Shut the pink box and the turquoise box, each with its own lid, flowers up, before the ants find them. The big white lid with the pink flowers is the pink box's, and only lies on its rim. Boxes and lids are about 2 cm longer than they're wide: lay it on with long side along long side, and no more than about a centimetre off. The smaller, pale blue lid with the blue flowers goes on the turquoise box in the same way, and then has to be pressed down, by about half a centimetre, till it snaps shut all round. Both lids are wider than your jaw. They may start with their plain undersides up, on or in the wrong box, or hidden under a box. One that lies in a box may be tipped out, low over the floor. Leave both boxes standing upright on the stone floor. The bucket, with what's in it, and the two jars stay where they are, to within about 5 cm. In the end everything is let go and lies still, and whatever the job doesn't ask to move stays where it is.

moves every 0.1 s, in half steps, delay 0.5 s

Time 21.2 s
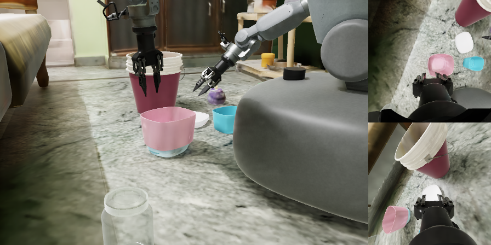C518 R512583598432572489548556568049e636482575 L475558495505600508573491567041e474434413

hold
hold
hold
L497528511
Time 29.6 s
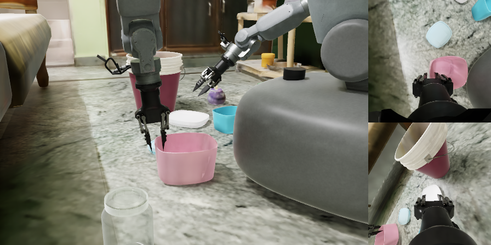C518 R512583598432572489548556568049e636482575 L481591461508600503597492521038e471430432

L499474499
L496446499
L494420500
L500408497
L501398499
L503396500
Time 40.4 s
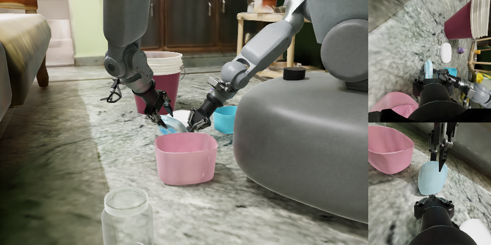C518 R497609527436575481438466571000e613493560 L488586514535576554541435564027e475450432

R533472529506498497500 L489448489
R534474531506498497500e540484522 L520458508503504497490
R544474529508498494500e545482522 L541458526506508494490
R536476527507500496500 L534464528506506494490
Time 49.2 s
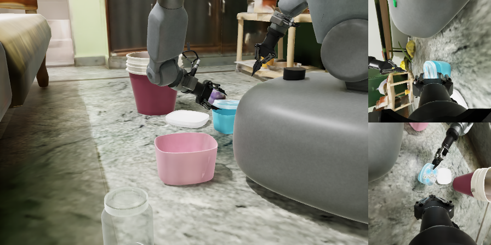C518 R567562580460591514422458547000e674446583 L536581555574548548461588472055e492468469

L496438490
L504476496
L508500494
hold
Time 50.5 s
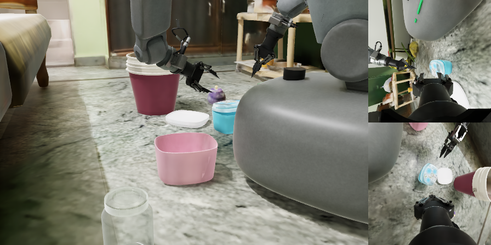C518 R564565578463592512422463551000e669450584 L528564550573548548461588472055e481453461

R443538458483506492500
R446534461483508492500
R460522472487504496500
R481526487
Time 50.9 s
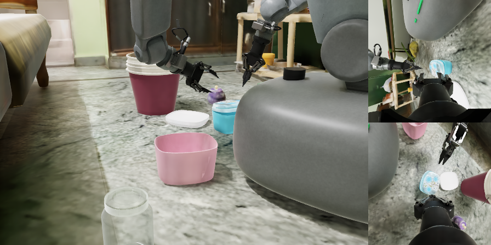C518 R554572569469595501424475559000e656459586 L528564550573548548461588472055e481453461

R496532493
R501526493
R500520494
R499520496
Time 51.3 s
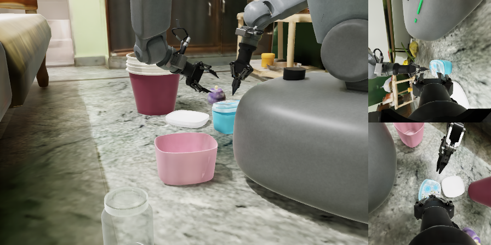C518 R544578563474596492425485565000e646466585 L528564550573548548461588472055e481453461

R500520494
R500518494
R500518494
R504520493
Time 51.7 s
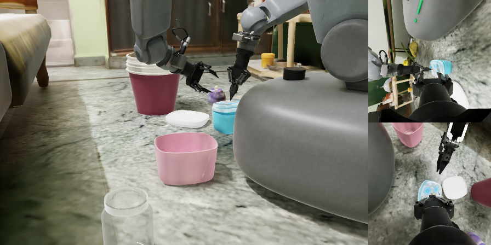C518 R544582563474596491425486565000e643469584 L528564550573548548461588472055e481453461

R507520493
R507520496
R508520497
R511524497
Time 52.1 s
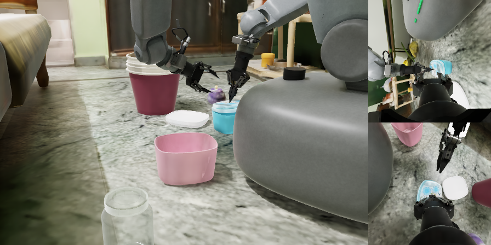C518 R543585563473596491425485565000e643470583 L528564550573548548461588472055e481453461

R514522497
R516520496
R518520496
R518520496
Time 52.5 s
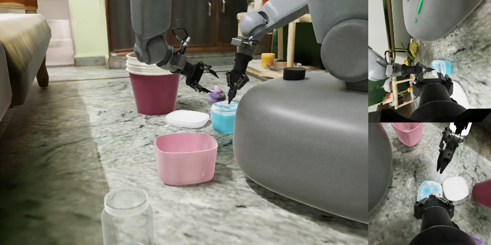C518 R542586562473596491425485565000e642471583 L528564550573548548461588472055e481453461

R518520496
R518520496
R518520496
R518520496
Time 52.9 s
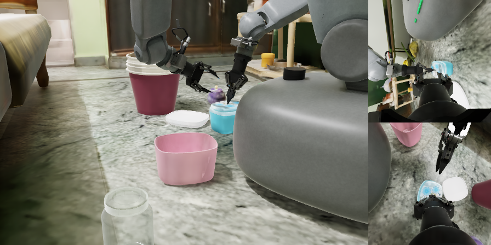C518 R541586562472596491425484565000e642471583 L528564550573548548461588472055e481452461

R521520496
R521520496
R518520496
R518520496
R521520496
R521502496 L487514502492492509500
R518486496 L475530503483484520500
R517470497 L473530502480482523500
R504456499 L479526502482484521500
R487446516506500511500 L493512501463462489500
R479444533509500520500 L504500501447438457500
R475470551509498523500 L507498499444432448500
R471498561509498523500 L504500499446434450500
R486510543506500514500 L503496500469462469500
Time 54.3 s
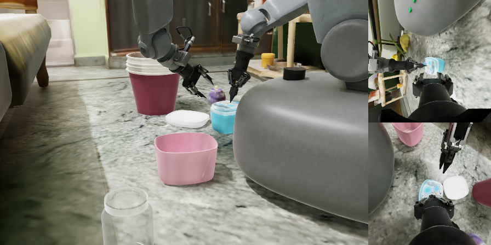C518 R544581562474596491425486565000e644469584 L521571551558565549453576455055e479449459

R489520543506502511500 L501500501469462472500e500520480
R476528550506500514500 L497500503453444459500e500524472
R485528541504500510500 L501498501467458468500
R481528540504500510500e496526487 L500498503467458468500
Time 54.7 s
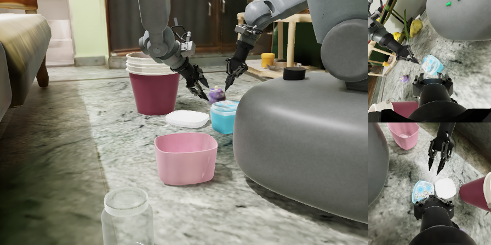C518 R538575571459591496428470562000e649466584 L522571550556566550508556417055e478449456

R471534544506500514500e491532483 L499500501454442458500
R479528538504502510500 L500500503466458469500
R479528538504500510500 L501498501466458469500
R471532544504498516500 L500498503454444458500
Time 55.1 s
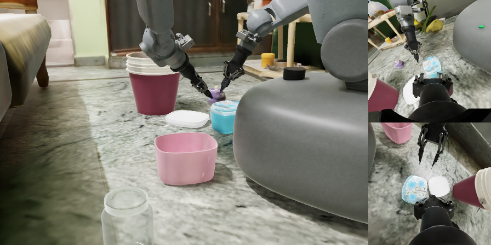C518 R535579581452588500431462561000e650468583 L522571550556566550543528415055e478453453

R483532537504500510500 L501498501466458469500e504524476
R483532540504502510500 L500500503466458469500e507528476
R471532544506500514500 L500498506454442458500
R482532536503500508500 L500500503467458468500
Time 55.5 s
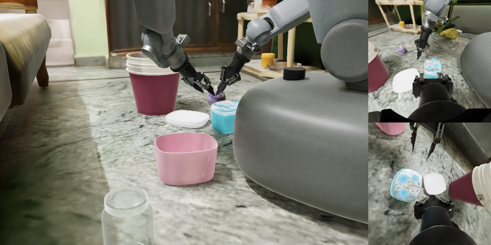C518 R530584589444583502434454559000e648472581 L522571550555567551574490433055e479455450

R481532537503500508500 L496500501467458471500
R471534547506500514500 L493502501453442459500
R481532537504500510500 L499500501466458469500
R493520513 L501500501464456468500
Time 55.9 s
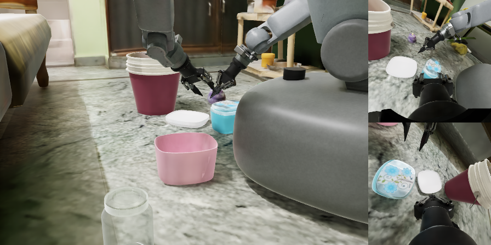C518 R525590598437577505439446557000e644476579 L523571550555567550584452474055e480459446

R496504499 L496500501449436455500
R496500496 L486514500460450481500
R496500496 L476528502476474513500e493484510
R496500496 L475528506482482524500e490478521
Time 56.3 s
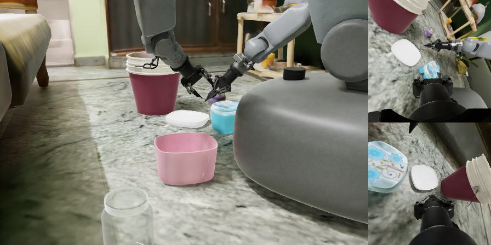C518 R522596606431572507442440555000e639480577 L523571550555567550571432514055e481463443

R496500496 L476532502480486526500
R497500497 L480534500480484523500
L477532503480482523500
L475530503479482524500
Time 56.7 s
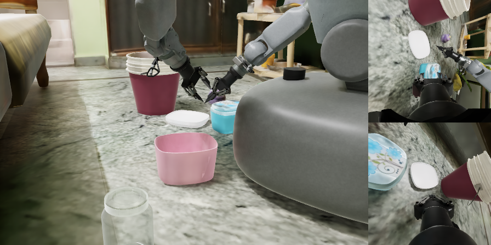C518 R522596606431572507443440555000e637481576 L519574550546574549550433555055e482465441

L476530504480484523500
L477528506482484521500
L477526503485486519500
L482522502487488516500
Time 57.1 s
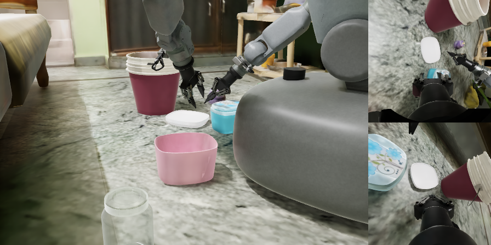C518 R521596606431572507443440555000e637481576 L513581550525588541552452571055e482464446

L487516499492494509500
L493512499493496507500
L487512499493494507500
L492512503494494509500
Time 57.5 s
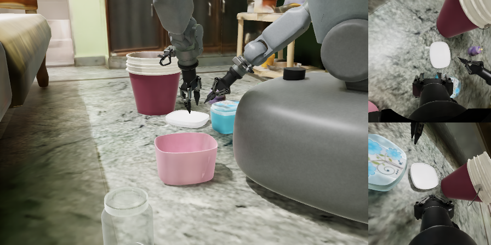C518 R521596606431572507443440555000e637481576 L508586551507595531550470581055e484466452

L489514500494492509500
L491514497493494507500
L490514499493494507500
L492510500494496506500
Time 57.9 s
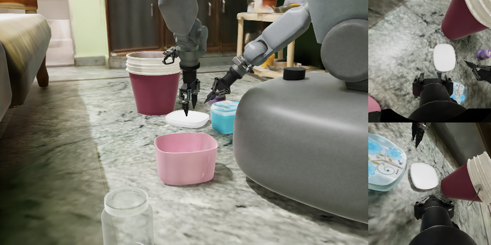C518 R521596606431572507443440555000e637481576 L506589551500597526548477585055e486467457

L499506499
hold
hold
hold
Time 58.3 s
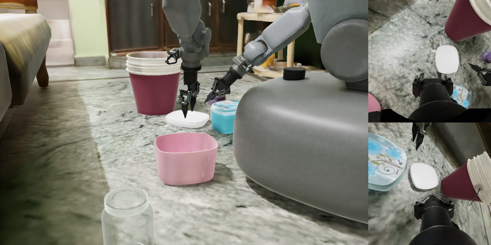C518 R521596606431572507443440555000e637481576 L503591551493597522545483588055e488468460

R483514500 L476514513
R465528502 L455526529
R452534500500502500500 L437530536
R467522502 L452520523
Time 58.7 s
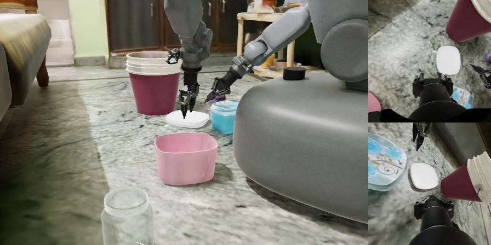C518 R521596606431572507443440555000e635482575 L503592551492597521544485588055e489469462

R480526500 L455528520
R486534506 L456542527e541532532
R489528503 L462534519e536528524
R494528500 L476534502
R499532501 L489540500
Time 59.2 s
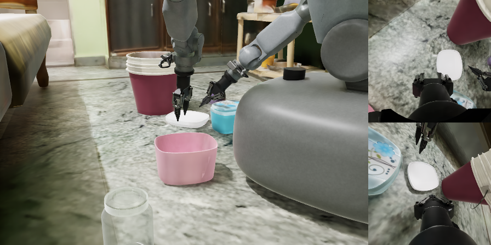C518 R515602606431572507443440556000e627485572 L495596556492598520544485588055e493471467

R496526490 L507530513501500499500
R491512477 L510512524
R490502479 L506498528511500497500
R491500483 L510496524517500494500e493510479
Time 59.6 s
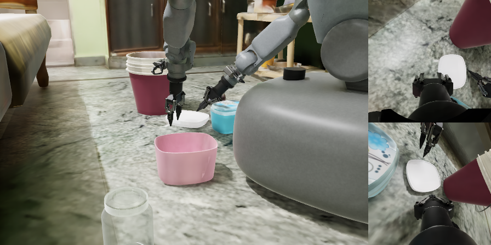C518 R512607606431572507443439556000e620488568 L489603560492597521544485588055e500475472

R499502493 L503490508524500487500
R500500494 L513478513532500481500
R499500493 L510466513537500480500
R500500494 L517460514537502480500
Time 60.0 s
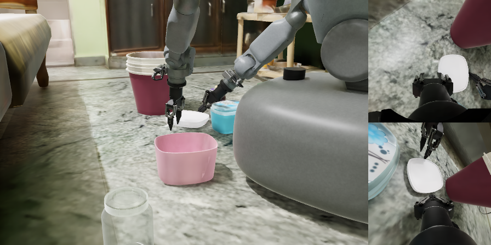C518 R511610604431572508443439556000e617490566 L492607565494597524545481587055e502477473

R501502496 L521448524537502480500
R500500494 L526442531537500480500e488512446
R497500494 L530444541538500478500e501520462
R496498496 L536450546538500478500
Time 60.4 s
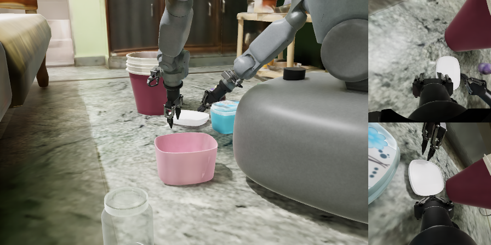C518 R511610604431572508443439556000e617490566 L491603565503590543541460582055e497478464

R493498493 L532462548537502480500
R496498496 L527476544535500481500
L517482537530498484500
R506502508 L513484532524498487500
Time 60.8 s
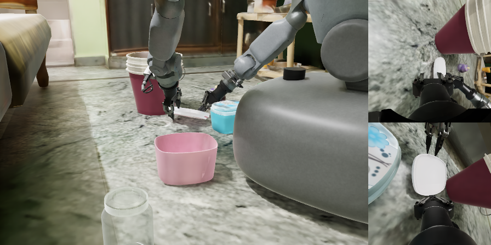C518 R512610604432572508443440556000e617490566 L494593571514575565534434568055e494480454

R506502508 L503476523518500490500
R504502507 L497472511513500493500
L489478500508498497500
L493484499506500497500
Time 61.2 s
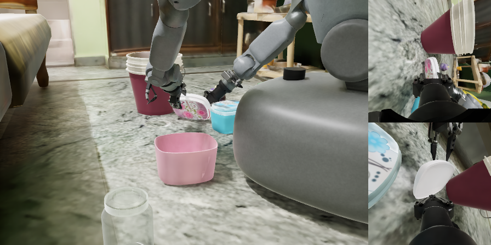C518 R510610602431572507443440556000e617490566 L501586580524553582523415548055e499484455

L503502506489500506500
L503516508476500513500
L511496517485502510500
L511496517485502510500
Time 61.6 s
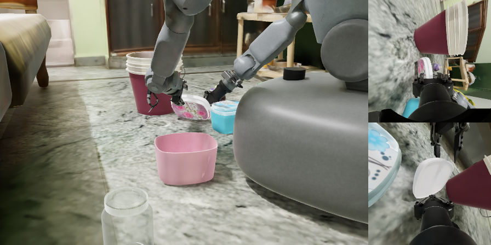C518 R511610603431572507443440556000e617490566 L501581583526543587519410539055e502486458

L504506510479500510500
L507498515479500510500
L507496513489500506500
L513496513486502509500
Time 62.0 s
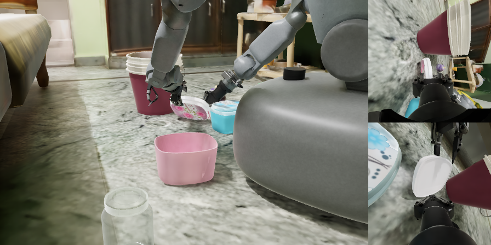C518 R511610603431572508443440556000e617490566 L502583584524553581524416548055e499484457

L504508507476500513500
L507496515480502512500
L510494513493502504500
L503498503e504504499
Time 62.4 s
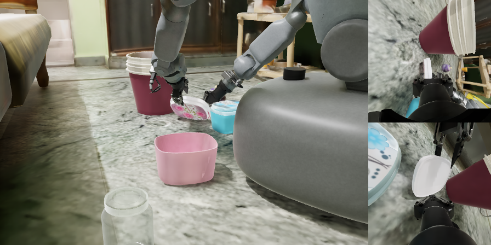C518 R511610603431572508443440556000e617490566 L502584586520565573529425559055e498481460

hold
hold
hold
hold
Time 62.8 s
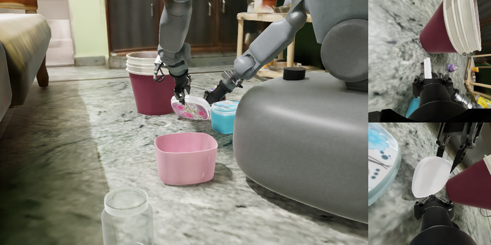C518 R511610603431572508443440556000e617490566 L503585587515575564534435568055e498479463

L499500499500500500460
L500500500500500500460
L500500500500500500460
L501498501500500500472
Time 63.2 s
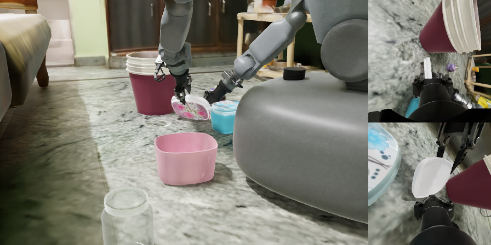C518 R511610603431572508443440556000e617490566 L503585587515575564534435568055e498480463

L504496504500500500472
L504496504500500500472
L504498504
L503498503
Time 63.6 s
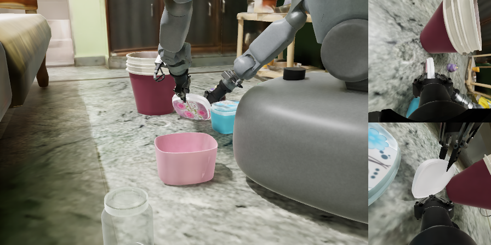C518 R511610603431572508443439556000e617490566 L502586586515576564534436569028e498480463

L510470496
L517442489
L521424490
R504492504 L521422490504502499490
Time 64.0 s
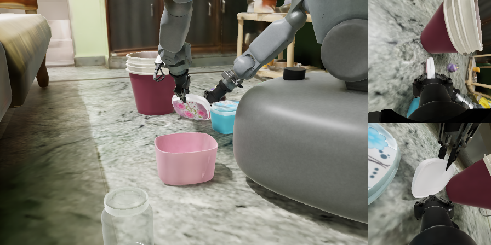C518 R511610603431572508443439556000e617490566 L502586586514576564534436569028e497479461

R506484511 L520424483504500499474
R509478520 L515422481506498497475e478492445
R506484523 L510454487503500500475e491500463
R506482525 L500466472503498500490
R507480521 L495462453504496499490
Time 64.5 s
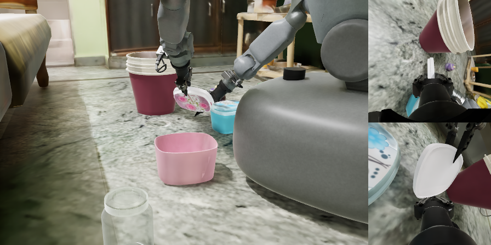C518 R511610603431572508443440556000e618489566 L505575583514576563534436569026e492476455

R507474527 L488452441504494499490
R507480524 L498466459
R504480516501500501500 L502478452503496497490
R503476508501498501500 L499486435506494497490
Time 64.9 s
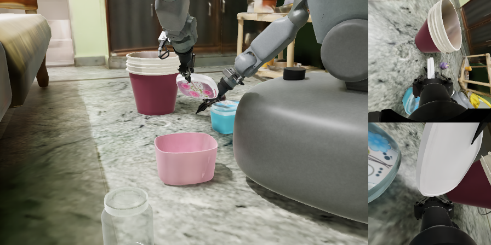C518 R512608604431572506442440556000e621488568 L508563580515573566532433567026e488474445

R503472508501496501500 L491490418506492497490e502496407
R502478510 L499492443e505500435
R500482506 L498502448506496497490
R500482497501498499500 L495512439508494497490
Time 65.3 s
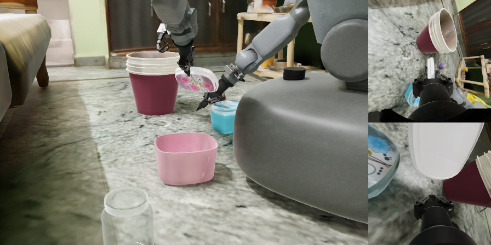C518 R513604605431572506442440555000e624486571 L507554572514571569529430565026e485471433

R497478494500496500500 L489530417503492497490
R499482501 L497522441501494499490
R500486500501496499500 L497522443504496499490
R499484496 L497524435506496497490
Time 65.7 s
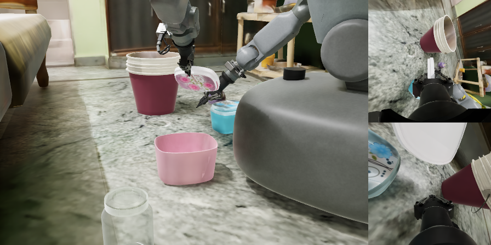C518 R513600605430572505442440554000e626485573 L507552560513567573525426563026e485470419

R494480494500496500500 L491538418501494499490e519494438
R497484497 L495528442e517498455
R496480490501496501500 L494520443506492497490
R494472477500492500500 L491514435511488494490
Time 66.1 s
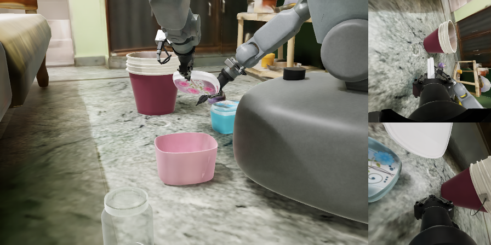C518 R512598602431572502440440553000e628483574 L506555549511563577521423560026e487469408

R491466469500490500500 L492530414508488494490
R493476487e514496503 L495522445503492497490
R496482487500496500500e511502500 L496516476502522538490
R494482483499496501500 L494504494506550576490
